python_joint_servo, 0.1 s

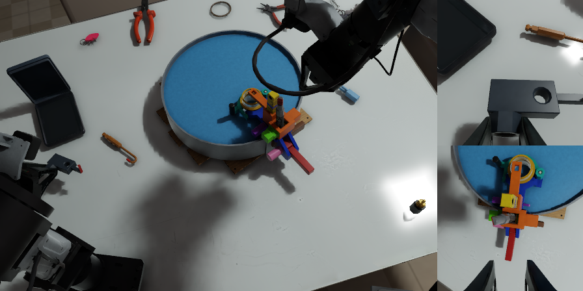R joints 32 100 103 -76 -16 -18, 294 -58 240, 8 38 -92, 80 -58 -17, 24. L joints 70 73 28 -42 45 83, 171 420 64, 68 -20 -70, -26 -97 3, 22. Camera -88 -1 737, 46 12 -88, 13 -99 -7
right.servo_j([0.563, 1.751, 1.806, -1.332, -0.285, -0.306])
right.gripper.move(0.024)
left.servo_j([1.219, 1.276, 0.495, -0.727, 0.794, 1.442])
left.gripper.move(0.022)

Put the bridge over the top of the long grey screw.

right.servo_j([0.522, 1.701, 1.729, -1.304, -0.414, -0.339])
right.gripper.move(0.025)
left.servo_j([1.087, 1.182, 0.553, -0.776, 0.710, 1.314])
left.gripper.move(0.009)
